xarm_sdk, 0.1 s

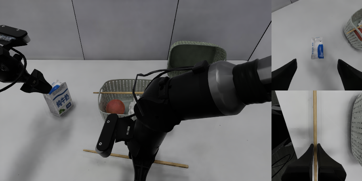R 188 -24 58, 10 13 -99, 99 -15 8, 5. L 345 254 152, 43 -24 -87, -48 -88 0, 85. Camera 6 -13 446, 73 -1 -68, 0 -100 2
right.set_servo_cartesian([187.8, -24.4, 57.5, 175.6, -7.9, 81.7])
right.set_gripper_position(46)
left.set_servo_cartesian([344.9, 253.6, 152.3, 179.7, -29.2, -28.3])
left.set_gripper_position(720)

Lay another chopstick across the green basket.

right.set_servo_cartesian([187.6, -24.2, 57.9, 175.7, -8.0, 81.6])
right.set_gripper_position(0)
left.set_servo_cartesian([344.8, 253.6, 152.3, 179.7, -29.1, -28.3])
left.set_gripper_position(719)
